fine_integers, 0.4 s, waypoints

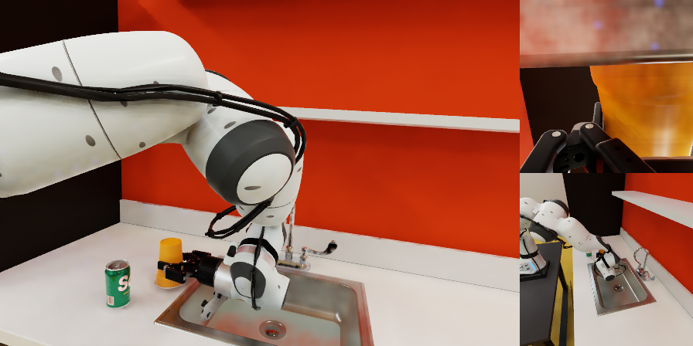R 547 73 172, 6 100 0, -100 6 4, 69. Camera -95 -358 559, 95 27 -17, 28 -96 6
54726,7313,17174,-11396,12639,11937,6907

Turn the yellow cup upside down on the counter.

55479,7379,16759,-11642,12481,11667,2882
